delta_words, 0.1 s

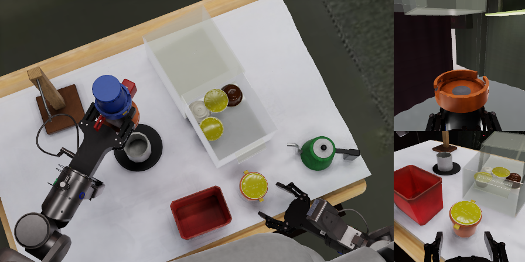R 163 1161 154, -77 42 49, 54 0 84, 67. L -146 952 299, 46 1 89, -89 0 46, 48. Camera 1214, 0 97 26, 100 0 0

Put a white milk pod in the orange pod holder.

R down 8 away 3 tipaway 2 tipleft 3 open 1 L right 0 tipaway 0 close 14
